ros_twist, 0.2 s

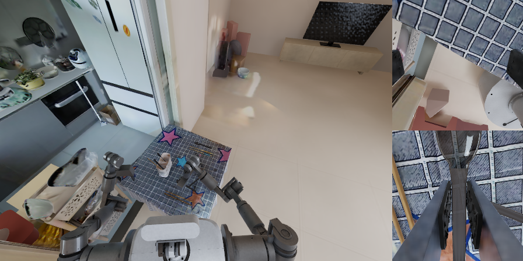R 454 9 65, 7 12 -99, 84 -54 0, 13. L 478 435 161, 0 0 -100, -1 -100 0, 94. Camera -47 -66 1257, 67 -3 -74, -5 -100 -1

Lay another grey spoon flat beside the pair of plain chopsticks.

right_twist: {linear: {x: -0.038, y: 0.129, z: -0.102}, angular: {x: 0.03, y: -0.08, z: 0.58}}
right_gripper: {position: 0.000}
left_twist: {linear: {x: 0.000, y: 0.000, z: 0.000}, angular: {x: 0.00, y: 0.00, z: 0.00}}
left_gripper: {position: 0.094}
